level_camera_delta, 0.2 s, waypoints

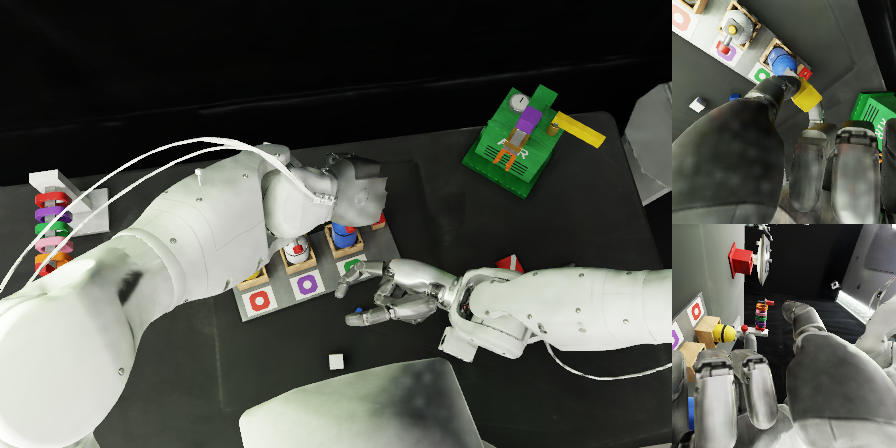R 20 878 177, -89 16 -43, 24 -62 -74, 46, tips -56 -67 201, -54 -124 201, -27 -76 100, -7 -79 93, 14 -82 85. L 12 831 325, -10 90 43, 97 -2 26, 19, tips -44 82 193, -44 110 194, -26 77 98, -6 78 94, 16 80 88. Camera 1028, 0 94 33, 100 0 0

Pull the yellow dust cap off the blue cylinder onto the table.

R500500500500500500499t500500500l500500500 L496493497499500499481t500500500i500500500m500500500
